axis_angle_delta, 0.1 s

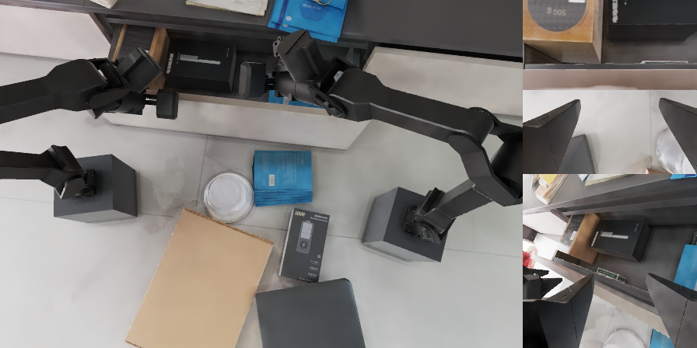R 256 4 318, 44 63 -64, 36 -77 -52, 51. L 200 271 232, 36 1 -93, 1 -100 0, 78. Camera -114 -33 970, 23 2 -97, 11 -99 1

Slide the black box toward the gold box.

right position: 0.0 0.0 0.0; gripper: 5.0
left position: 1.5 -0.1 0.1; rotation: 0.21 0.09 -0.97 0.8; gripper: 7.7
